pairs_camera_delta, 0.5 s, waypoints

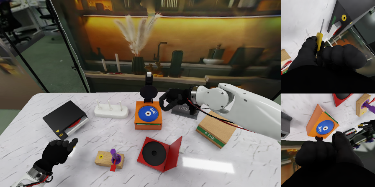R 103 74 629, -78 62 7, 24 39 -89, 0, tips 14 -142 183, 12 -160 185, 10 -130 121, 20 -128 110, 29 -125 98. L -337 261 655, 14 24 96, 13 -97 22, 14, tips -35 145 180, -35 178 182, -16 137 116, -2 136 108, 9 134 100. Camera 702, -2 -71 -71

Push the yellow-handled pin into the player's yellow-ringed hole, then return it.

R: position x=+0 y=+0 z=+0 rotation rx=-0.1 ry=+0.0 rz=+0.0 thumb thumb_x=+0 thumb_y=+0 thumb_z=+0 index index_x=+0 index_y=-1 index_z=+0 | L: position x=+83 y=-15 z=-56 rotation rx=-17.0 ry=+18.9 rz=-20.2 grip=-14 thumb thumb_x=+0 thumb_y=+0 thumb_z=+0 index index_x=+0 index_y=+0 index_z=+0
